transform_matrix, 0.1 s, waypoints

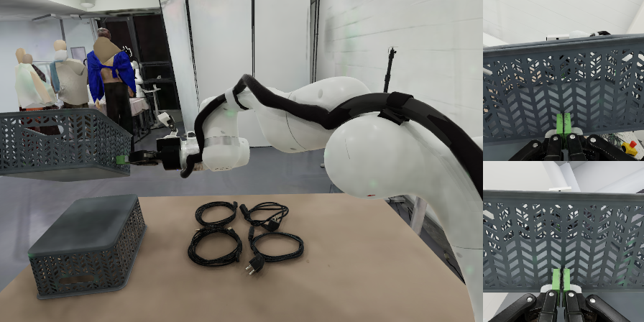R 533 266 305, -13 99 0, 88 11 -47, 0. L 500 497 308, 13 -99 -1, -88 -12 46, 0. Camera -151 -78 554, 93 2 -36, 1 -100 -3
right matrix: 0.466 0.876 -0.127 0.533 0.058 0.113 0.992 0.266 0.883 -0.470 0.002 0.305; gripper: 0.000
left matrix: 0.459 -0.879 0.131 0.500 0.055 -0.119 -0.991 0.497 0.886 0.463 -0.006 0.308; gripper: 0.000

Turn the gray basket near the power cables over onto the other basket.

right matrix: 0.696 0.705 -0.138 0.526 0.099 0.096 0.990 0.274 0.711 -0.703 -0.003 0.331
left matrix: 0.690 -0.715 0.118 0.501 0.084 -0.083 -0.993 0.488 0.719 0.695 0.003 0.336
